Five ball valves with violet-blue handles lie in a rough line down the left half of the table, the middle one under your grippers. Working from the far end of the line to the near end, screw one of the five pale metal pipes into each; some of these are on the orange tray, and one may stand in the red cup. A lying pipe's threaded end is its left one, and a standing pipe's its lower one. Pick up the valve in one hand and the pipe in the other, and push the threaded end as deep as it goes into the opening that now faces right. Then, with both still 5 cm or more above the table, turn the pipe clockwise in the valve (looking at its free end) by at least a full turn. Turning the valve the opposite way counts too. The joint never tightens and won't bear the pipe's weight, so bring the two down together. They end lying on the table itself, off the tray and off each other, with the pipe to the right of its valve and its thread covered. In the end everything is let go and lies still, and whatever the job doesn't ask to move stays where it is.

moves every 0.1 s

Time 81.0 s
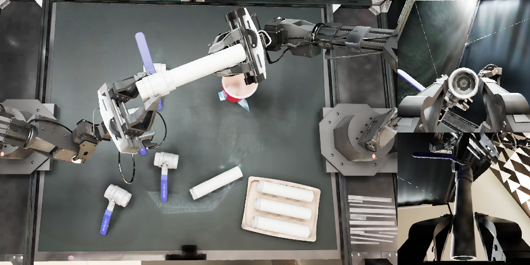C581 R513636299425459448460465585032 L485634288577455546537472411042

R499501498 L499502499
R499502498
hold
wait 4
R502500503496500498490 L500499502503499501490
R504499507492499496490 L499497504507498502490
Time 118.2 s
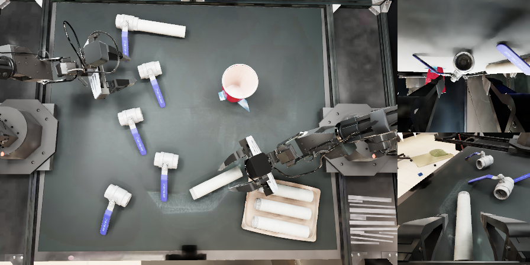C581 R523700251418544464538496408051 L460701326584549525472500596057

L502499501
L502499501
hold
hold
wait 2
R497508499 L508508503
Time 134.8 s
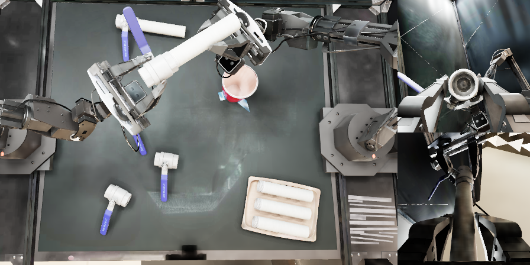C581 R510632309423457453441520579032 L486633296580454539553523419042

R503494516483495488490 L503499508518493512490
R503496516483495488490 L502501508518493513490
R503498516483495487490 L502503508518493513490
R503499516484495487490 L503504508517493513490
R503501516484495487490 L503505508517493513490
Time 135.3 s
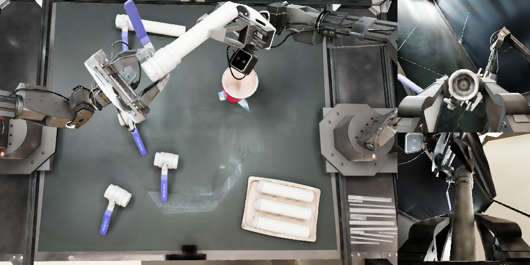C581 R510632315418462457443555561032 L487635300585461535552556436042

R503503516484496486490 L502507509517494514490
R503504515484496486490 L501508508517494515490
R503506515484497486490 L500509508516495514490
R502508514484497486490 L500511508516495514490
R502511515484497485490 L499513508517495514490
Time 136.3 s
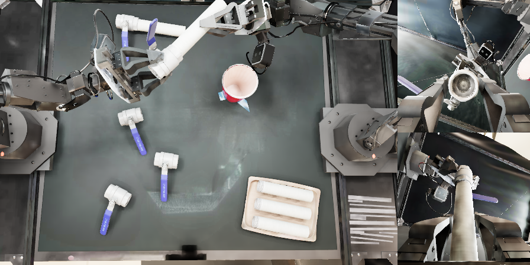C581 R507644325409485461477596517032 L487650308594489532519596477042

R500523514483500483490 L496522510516498515490
R501523513483501483490 L496522510516498515490
R501524512483502484490 L495525509517499516490
R501524512484503484490 L495527509516500516490
R500524510484503483490 L495527509516500516490
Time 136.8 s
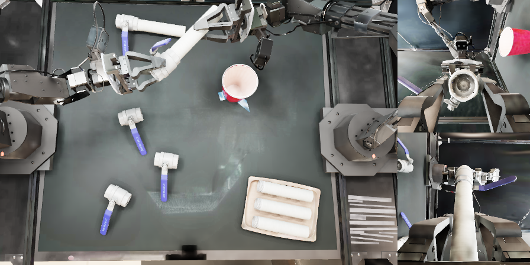C581 R505655328407501463504600493032 L485660311595505530495600501042

R499524506483502483490 L495527509516500515490
R499523505483503483490 L494526509516501515490
R499522504483504484490 L494526508516502515490
R499522504484505484490 L493524508517503515490
R500521504484505484490 L493524508517504515490
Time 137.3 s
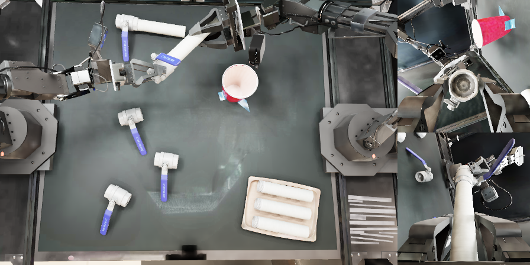C581 R503665330408517466528591469032 L482670313594519528473593526042

R500519503483506485490 L493523507517504514490
R500519502483507485490 L493521508517504514490
R500517501483507485490 L494518507517505513490
R501515501483508486490 L495515508517505512490
R501512499483509487490 L496513509517506511490
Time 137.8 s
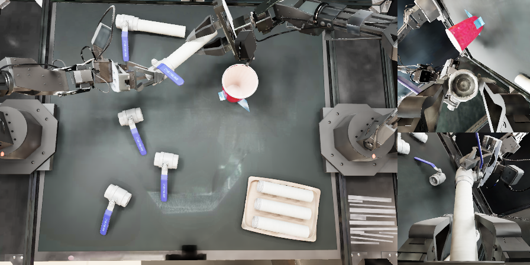C581 R501674330410531469543571445032 L480678315591532526459576551042

R502510499483509488490 L497511509518506511490
R502507499483510488490 L497508509518507510490
R502504498483510489490 L497507509518507510490
R502503498483510490490 L498504509518507508490
R503502497483511490490 L499504509518508508490
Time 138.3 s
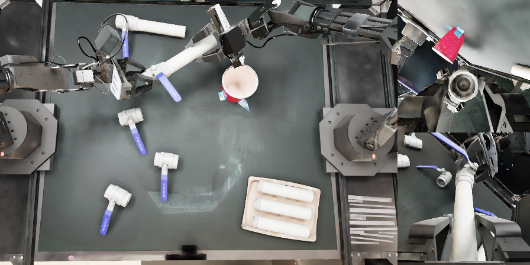C581 R501681329413541472545544422032 L478683315588541523456552574042

R504502496482511491490 L499502508518508507490
R505502495483511491490 L499501509518508507490
R505501494482512492490 L499500508518508506490
R505500494482512492490 L499501508518509506490
R505498494483511494490 L499501507516508505490
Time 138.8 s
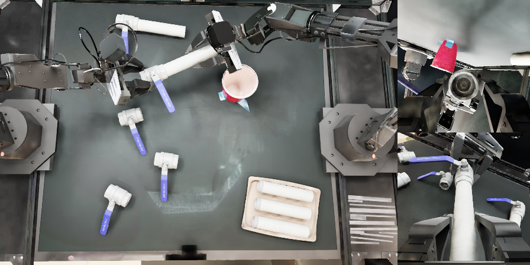C581 R501685326415546475535514407032 L476686316586546522464524590042

R505497495486509495490 L499500506514507504490
R505497495487509496490 L498501505512506503490
R506495497492506498490 L499500504508503501490
R505496497491506498490 L500499504508503501490
R505496497489508498490 L500499504509504501490
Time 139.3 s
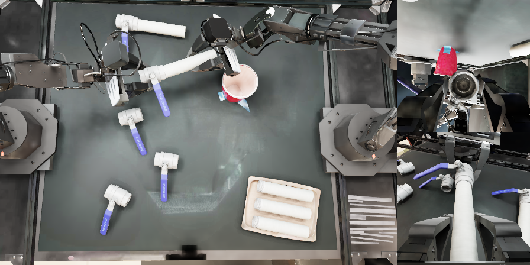C581 R501686325416548476527499404032 L476686316586547521471508595042

R503496497489507498490 L501498504509504500490
R501495499491506499490 L502496505507503499490
R502495499494504500490 L503495504504501499490
R502495500497503500490 L503495503
R502495500498502500490 L503495501
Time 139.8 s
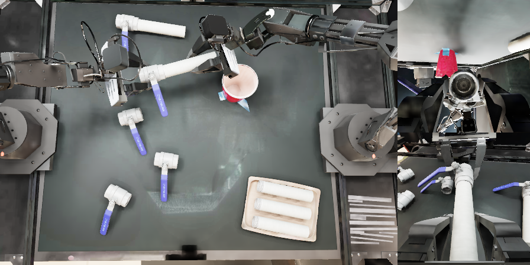C581 R501687324415548477520489403032 L475687317585547522476499597042

R502495500 L503495502
R502495500 L504495502
R502495500 L504495502
R502495500 L503495501
R502495500 L503495500
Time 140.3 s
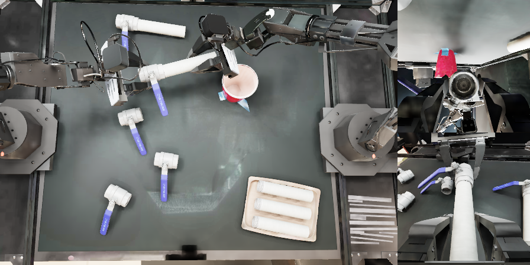C581 R501687324415548477519488403032 L475687317585547522475499597042

R502495500 L503496500
R501496501 L502496501
R500497501 L501497501
R500498501 L501498501
R500498501
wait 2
R499498500
hold
R498501508500500501490 L501499506
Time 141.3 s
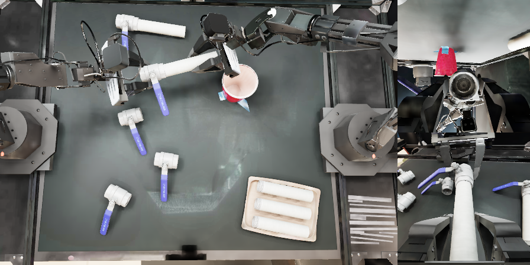C581 R502686324415548477519487403032 L476686318586546522476499597042

R498503515499499502490 L502499511501499500490
R497509524499498503490 L502504518502497500490
R496516530499497504490 L501510523503495501490
R499526532499498503490 L504517526504496502490
R502531532498499503490 L507521528505496502490
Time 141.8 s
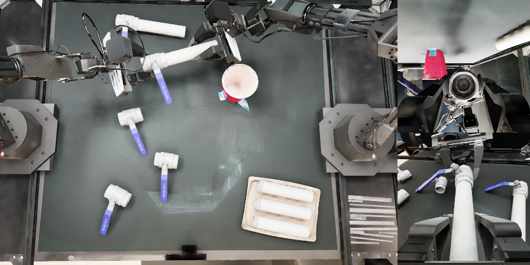C581 R502688333414543474523488403032 L477687325585546528472494596042

R502526525 L506517521503498501490
R504530520 L507522517
R506536518 L509528515500501501490
R506538517499500501490 L509531513
R503527511 L506519508
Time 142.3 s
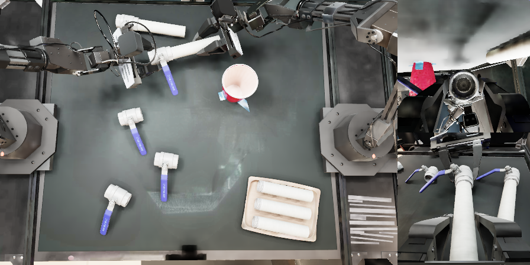C581 R506700342412541474523488403032 L480699334583546531470491595042

R501524505 L503519502
R501525502 L502519501500502500490
R502526500499501499490 L502520500
R500522499 L500518499
R498518497 L499516496
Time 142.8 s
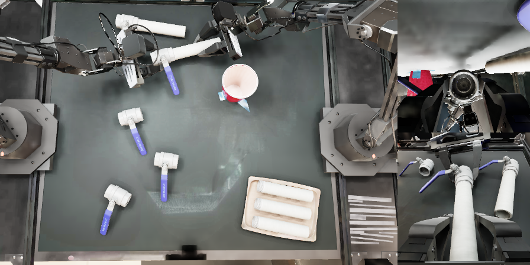C581 R506707344412541475522488403032 L481705336584546531471490595042

R498517496 L499514495499501502490
R498516495498499500490 L498514494
R498515495 L499513494
R498516495 L499513494
R498513496 L499510494
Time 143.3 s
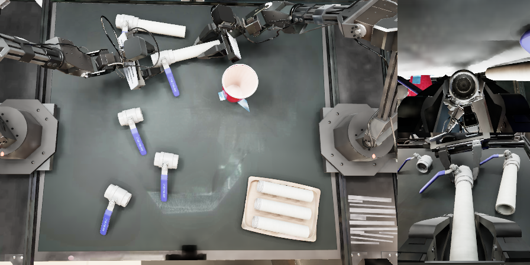C581 R506710344412540475521488403032 L480709336583546531471490595042

R498511495 L499508494
R498511496 L499508494
R498510496 L499507494
R498509496 L499506495
R499508496 L499504495
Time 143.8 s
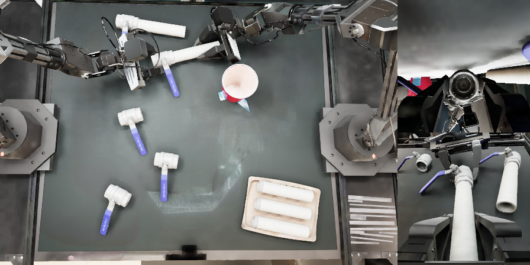C581 R506711344412540475521487403032 L480710336583546531471490595042

R499507496 L499505495
R499505496 L499504495
R499504496 L500502495
R499504497 L500502495
R499503497 L500502495
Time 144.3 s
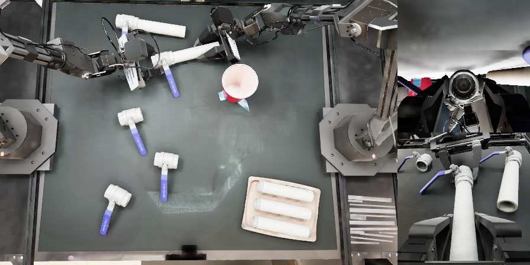C581 R506712344412539475522487403032 L480710336583547530471490595042

R499503497 L500502496
R499502497 L499502496
R499502497 L500502496
R499502497 L500502495
R499502497 L500502496
R500503496 L499502496
R500503496 L500501496
R500503496 L500500496
R500502498 L500501497
R500502497 L500501497
R500502498 L500500498
R500501498 L500501498
L500501498
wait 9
R501501500
L499501500
R501501501
R502501501
L499500500500499500514
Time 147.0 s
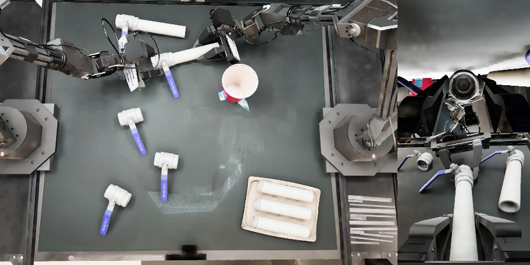C581 R506713343412540474523487403032 L480711335583547530471490595042

R501501501 L499501500500499500514
R501501501 L499501501500499500512
R503501504 L495502507498497500500
R504501506 L493502509498496500500
R504501506 L494502508498496500500
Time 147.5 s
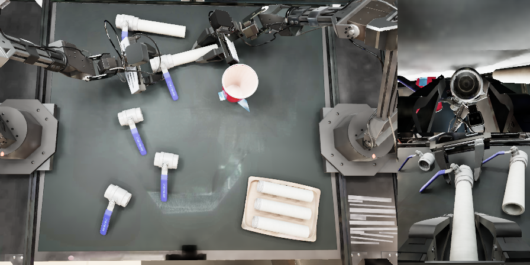C581 R505713342412540473524487404032 L481710334584546528474489596054

R504500506 L495502506499497501500
R503500506 L494502503
R502500506 L493502500
R501501503 L493500499
R500501503 L495499499
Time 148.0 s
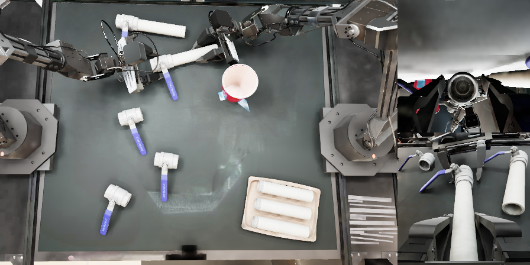C581 R505713342412540473524487404032 L479712334583548529472490595054

R499500502 L497497500
R499501503 L498497501
R500500504 L499497501
R500500504 L499496502
R500501503 L499496502
R500501504 L500496501
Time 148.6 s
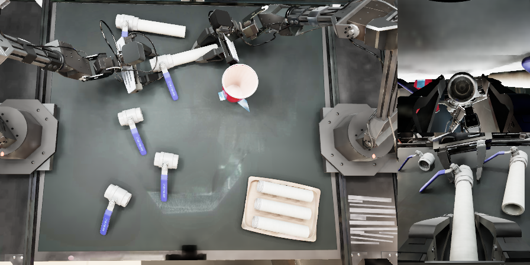C581 R505713342412540473524487404032 L478711334583548529472490595054

R500501503 L500497501
L500498500
hold
hold
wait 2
R501501501500500500521
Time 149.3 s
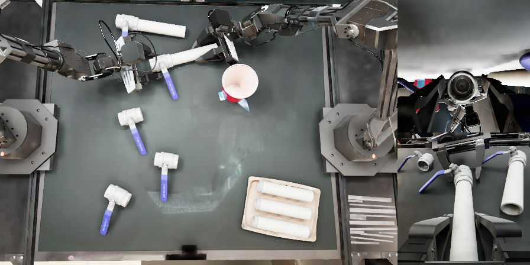C581 R505713343412540473523487404033 L478711334583548530472490595054

R501501501500500500521
R501500501501500500518
R499497499
R499497499
R500498499
R500498499
R501492498 L498499498
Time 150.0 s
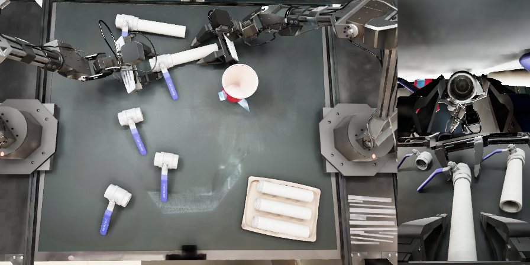C581 R505714343412540474523487403052 L478711334583548530472490595054

R502485497 L496497498
R502475496 L491490497
R502470497 L486484496
R505465500 L481475495
R509462502 L479468495
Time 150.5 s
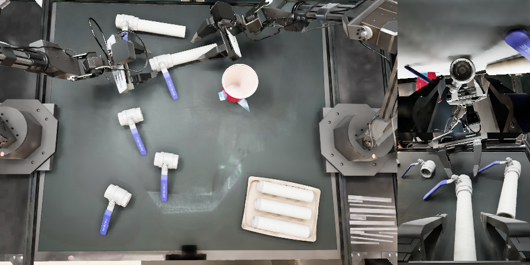C581 R506706343412540474523487403052 L474705332583547530472489595054

R513456501500501500500 L480459494
R515453500 L481453495
R515453487500502501488 L479453490501499500500
R515455474501502502488 L475457487502498500500
R512465464500503502492 L477469488503498500500
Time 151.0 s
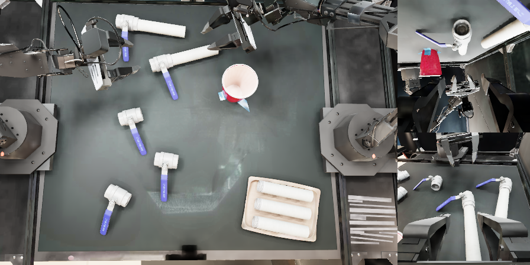C581 R512685340411540477520489403041 L464682328584544531470490595054

R508472459500503502500 L480479490503497500500
R506478458499503502500 L482484492502497500500
R503486471499502502500 L489493494
R502493470499502502500 L493500493
R502496464499503503500 L496503492500499501500
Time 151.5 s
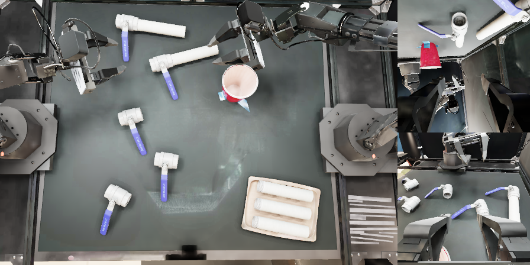C581 R515678326409537482516490402040 L457675325584541536466487593054

R501494455499503504500 L496502490
R501497466499502503500 L497503493
R502501467499502502500 L499507493
R504504464499503502500 L500511491497500502500
R504506456498503502500 L501512488497500501500
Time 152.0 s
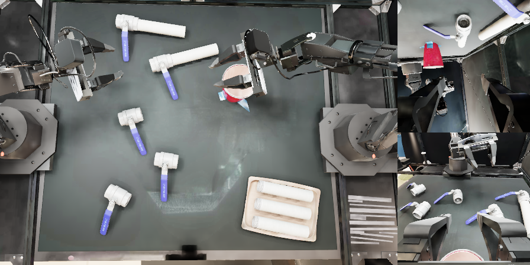C581 R516676311406532486512491401040 L456675321584540537466487593054

R503505467498502501500 L501510492497500501500
R506508469498503500500 L502511492496500502500
R509511466499504499500 L502513491496500502500
R510511463499503499500 L502515489497501503500
R513514461498503498500 L501516489497501503500
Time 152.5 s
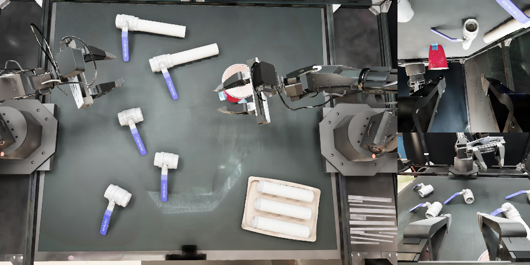C581 R519678297405530490508492401040 L456678317584541535467488594054

R516517462498504498500 L501517489496500503500
R514515469498503498500 L501515491497500503500
R515515470497503497500 L501515491497500503500
R518516469498504497500 L499516490497499503500
R520516464498503496500 L499515489497499503500
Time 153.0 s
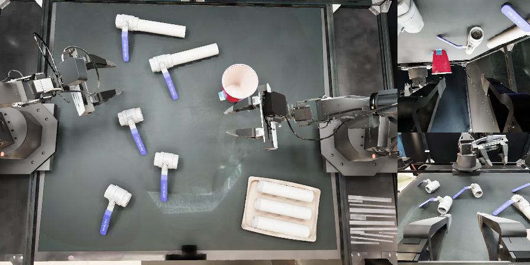C581 R525682283405531496502493400040 L455682313583543535467488594054

R521516464497503496500 L498514488496499503500
R520514470496504497500 L498512489496499503500
R520514473496504497500 L497511490497499503500
R520512476497504497500 L498510490497499503500
R519512477498504496500 L498509489496499503500
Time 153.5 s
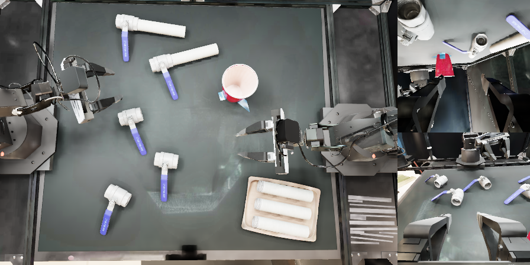C581 R532685271406533500496491401040 L454684309582545535466489593054

R520513478498504496500 L498509489496499503500
R521513479498504495500 L498509488496500503500
R522514481499504495500 L498510488496500504500
R523515482500503494500 L498510488496500504500
R524516484501503494500 L498510487495501504500
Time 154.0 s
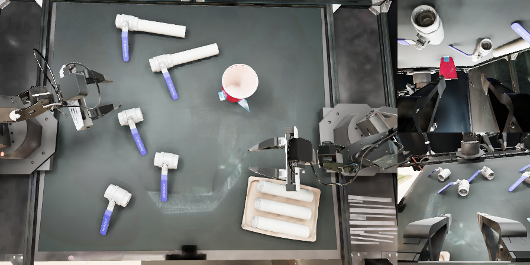C581 R539687263407537505490488401040 L453686306581548534466490594054

R525516484502503494500 L498510487495501504500
R526516485502503493500 L498511488496501505500
R527515485503502493500 L498510487496501505500
R528514484503502494500 L496511487496501505500
R527511482503502495500 L496511486496501505500
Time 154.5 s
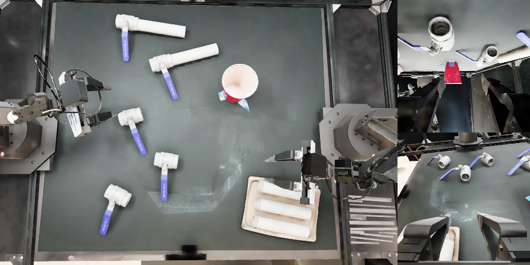C581 R552692255411544510484490402040 L452688301579553531467493594054

R528507481504502495500 L494511486496501506500
R528504480503503496500 L493510486496502505500
R531503479503503496500 L492510486496501505500
R533502479503503496500 L491511486496501505500
R536501480503502496500 L491510485496503505500
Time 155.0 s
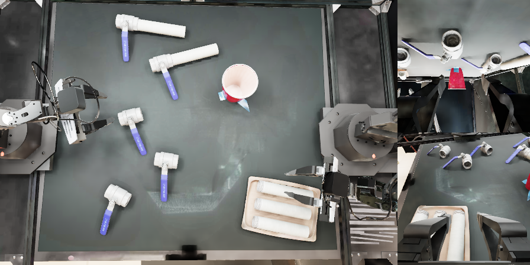C581 R565692247415550516478492403040 L448691296577558528470495595054

R537499481503502496500 L491509486495503504500
R527499486503501497500 L494508489496502503500
R526500490503501498500 L495508488496502503500
R525500491503501498500 L495507488497503504500
R522500491503500498500 L495507490498503504500
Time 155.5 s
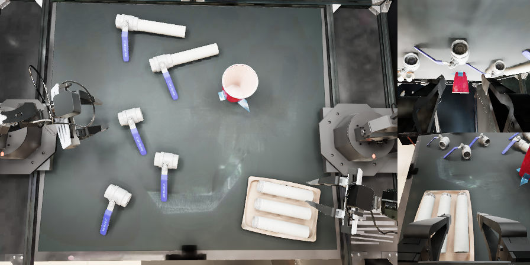C581 R577691242418554519474495403040 L445692292576560524471498596054

R510507495 L501511494498502502500
R500512498 L506515497
R496514499 L507517498501503503500
R495513500502499502500 L506516499502504504500
R494512503503499502500 L505514499502504504500
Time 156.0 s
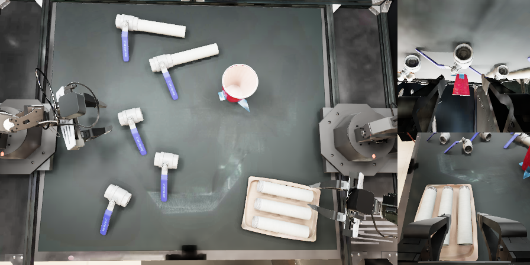C581 R579694240419555519474494404040 L447695292577560522471502596054

R495509504503499502500 L503512499502503504500
R495509505503499501500 L502511499502503503500
R495510504503500501500 L503511499501502503500
R494511504503500501500 L503512501501501503500
R495509505503500501500 L503511501501501503500
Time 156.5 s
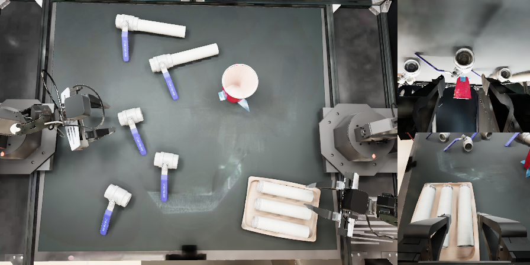C581 R577698240419555519474495404040 L449699292577561522472501596054

R497506505503499501500 L502508501501501503500
R498504505503499502500 L501506500501501503500
R498504505503499502500 L500505500
R498503504503499501500 L500505500
R498503504503499501500 L500505500
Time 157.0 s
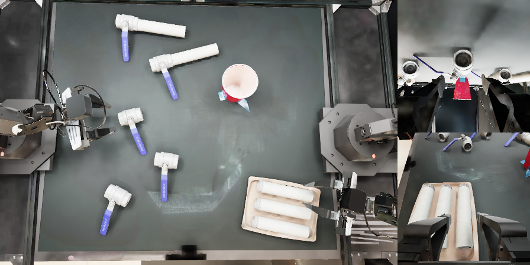C581 R577698240418554519474495404040 L449700292576561522472500596054

R498502503 L500505499
R499502502 L501503500
hold
hold
L502499500
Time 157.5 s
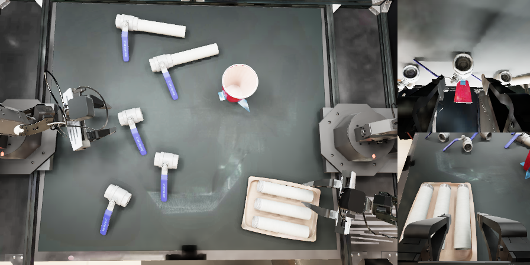C581 R577699241418553520475497403040 L449701292575563522473499596054

L502499500
hold
hold
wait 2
R495512501 L511507502500500499500
R490524502 L522514504500500497500
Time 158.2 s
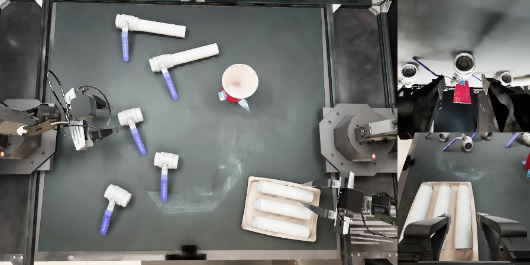C581 R576701241418553519475496403040 L451702292575562522471501596054

R487528504 L524518505502502498500
R487525504 L521517504503503499500
R490518503 L515514503502503500500
R492513502 L512509503
R494507502 L505506502
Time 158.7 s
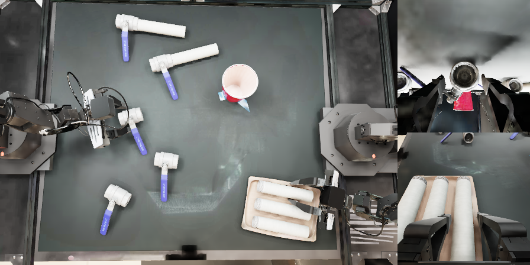C581 R571710242418553519475496403040 L459709294576562522473499596054

R496504502 L499505501500500501500
R498501501501500500460 L497502501500500501460
R500500500500500500460 L498501501500500501460
R500500501500500500469 L498500501500500500460
R500500502500501500468 L498500501500500500460
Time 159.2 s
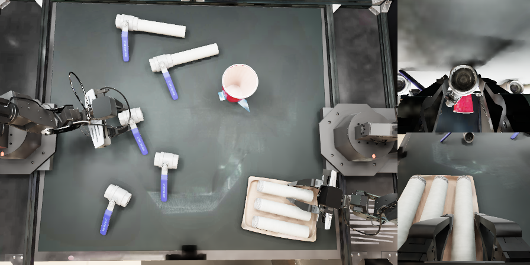C581 R570711242418553519475497403032 L459710294575562521473499596043

R500500501500501500468 L498500501500500500460
R500498500 L500497501500499499490
R500496501499501501490 L503493501
R500489500 L502488499
R499483499 L501483497
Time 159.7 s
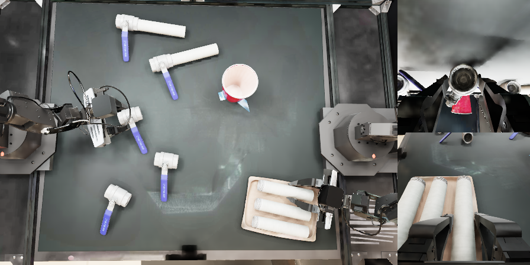C581 R571709242418553520474497403032 L458709295574564522472499596043

R499474500500500500490 L501473498501501498490
R499468500 L501467499
R499476498 L503475498
R499486497 L504485498
R499493496 L505492499
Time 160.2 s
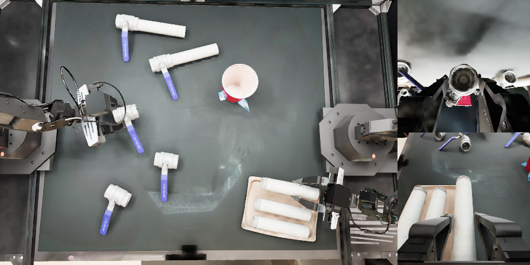C581 R571702244418554521474498404032 L457702295574564522472499596043

R498494495 L505492499
R498495494 L506492500
R498495494 L505493499
R499496495 L504495499
R499496496 L503496500
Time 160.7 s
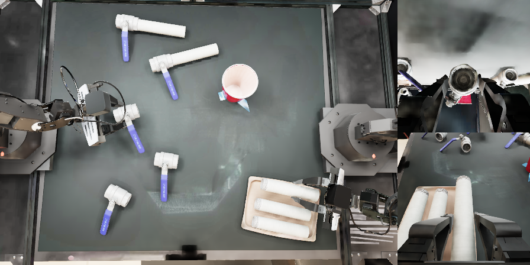C581 R571701243418554521474497404032 L457701295574563522472500596043

R499498497 L503497499
L501499499
L500500500
hold
hold
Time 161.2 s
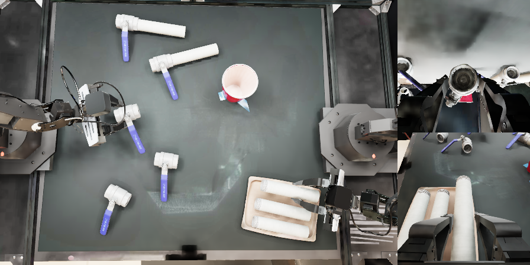C581 R571701242418553520474496403032 L458700294575562522473499596043

hold
hold
R495497504505499501490 L501498498497498499490
R490495508508499502490 L503495495494497497490
R481490516515498504490 L506490491489495493490
R476487522519498505490 L509487487486495491490
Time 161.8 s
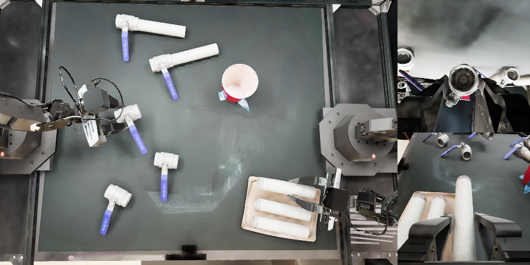C581 R567699244416550523477505403032 L459699294577561521469507595043

R474485525522498505490 L509486486485495490490
R475485526523498504490 L509485485485495490490
R476484527524498504490 L508485486484495490490
R476483526524499503490 L507485486484496490490
R477483527523499503490 L507485487485496490490
